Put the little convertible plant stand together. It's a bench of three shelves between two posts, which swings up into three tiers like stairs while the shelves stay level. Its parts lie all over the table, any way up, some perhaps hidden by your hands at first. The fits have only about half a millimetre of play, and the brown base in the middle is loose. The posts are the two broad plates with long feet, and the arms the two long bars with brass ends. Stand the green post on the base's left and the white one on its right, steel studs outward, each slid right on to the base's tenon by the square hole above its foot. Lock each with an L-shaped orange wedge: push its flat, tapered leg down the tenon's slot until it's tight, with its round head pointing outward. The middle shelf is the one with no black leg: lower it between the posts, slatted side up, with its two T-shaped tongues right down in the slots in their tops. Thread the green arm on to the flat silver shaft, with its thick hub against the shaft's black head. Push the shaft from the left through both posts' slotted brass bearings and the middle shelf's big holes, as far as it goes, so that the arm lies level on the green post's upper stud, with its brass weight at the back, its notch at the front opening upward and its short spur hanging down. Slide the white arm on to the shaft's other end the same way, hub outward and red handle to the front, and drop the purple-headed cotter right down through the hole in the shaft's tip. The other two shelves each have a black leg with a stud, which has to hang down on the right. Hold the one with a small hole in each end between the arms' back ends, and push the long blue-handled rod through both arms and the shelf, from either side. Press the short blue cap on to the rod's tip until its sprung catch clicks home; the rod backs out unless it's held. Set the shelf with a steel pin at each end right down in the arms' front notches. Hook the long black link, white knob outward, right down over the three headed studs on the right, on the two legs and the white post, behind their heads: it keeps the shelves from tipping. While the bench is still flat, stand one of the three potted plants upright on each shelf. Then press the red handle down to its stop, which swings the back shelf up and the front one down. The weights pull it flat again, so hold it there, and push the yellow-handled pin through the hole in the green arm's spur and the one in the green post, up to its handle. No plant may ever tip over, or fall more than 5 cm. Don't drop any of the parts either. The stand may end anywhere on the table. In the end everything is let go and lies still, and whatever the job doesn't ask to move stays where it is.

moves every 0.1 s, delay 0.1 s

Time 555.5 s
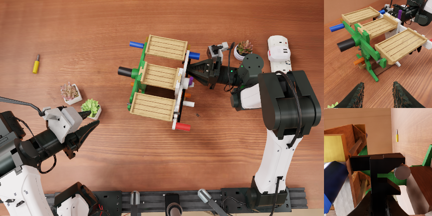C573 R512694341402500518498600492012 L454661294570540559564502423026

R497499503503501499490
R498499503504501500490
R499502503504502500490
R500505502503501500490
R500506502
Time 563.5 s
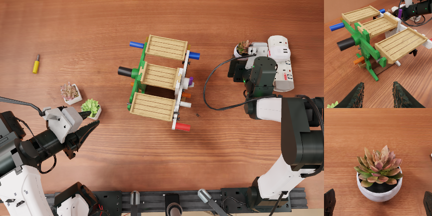C573 R568708360502550587600501497085 L454662294570541559564502423026

R501508507
R501507506
R501506505
R501507506
R501508507
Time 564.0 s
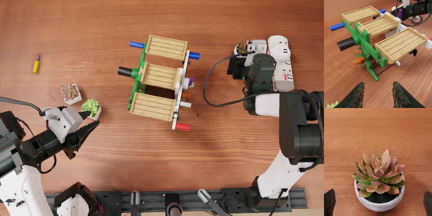C573 R568710363502550587600501497085 L454662294570541559564502423026

R501509506
R501509505
R501508506
R501509506
R501508506
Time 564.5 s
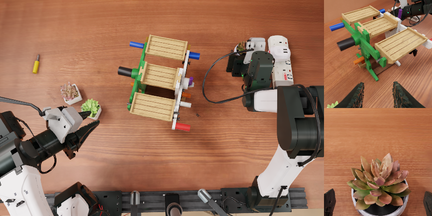C573 R568712366502550587600501497085 L454662294570541559564502423026

R502509506
R502509506
R502509506
R502509506
R502508506
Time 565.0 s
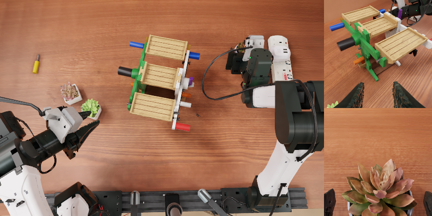C573 R568713369502550587600501497085 L454662294570541559564502423026

R502509506
R502508503
R502508501
R502506499
R502506499
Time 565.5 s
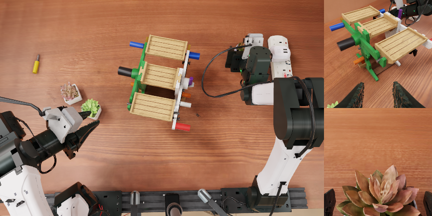C573 R568714371502550586600501497085 L454662294570541559564502423026

R502505499
R502505499
R501505499
R501503499
hold
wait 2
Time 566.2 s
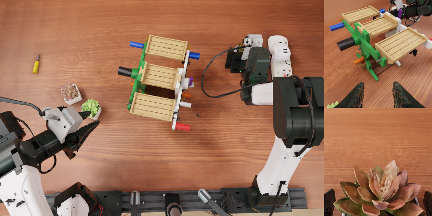C573 R568715371502551586600500497084 L454662294570541559564502423026

R500500500501500501495
R500500500501500501495
R500502499500500501490
R500503498499500501490
R500502498499500501490
R500502499499500501490
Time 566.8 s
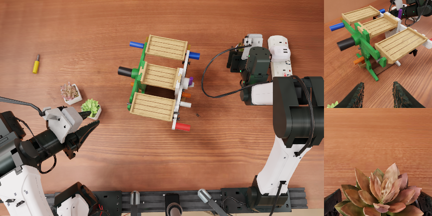C573 R568715371501550587600501498069 L454662294570541559564502423026

R500502499499501500490
R501502499499501500490
R501502499499501500490
R500502499499500500490
R500501499499500500495
